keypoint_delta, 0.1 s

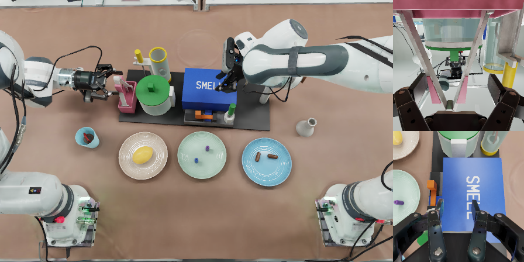R 74 834 497, -54 84 3, 7 1 100, 46. L -313 887 533, 100 5 -5, 5 0 100, 85. Camera 1034, -1 94 34, 100 1 0

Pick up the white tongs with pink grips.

R500500500500500495501500504 L506456493493558495489556495
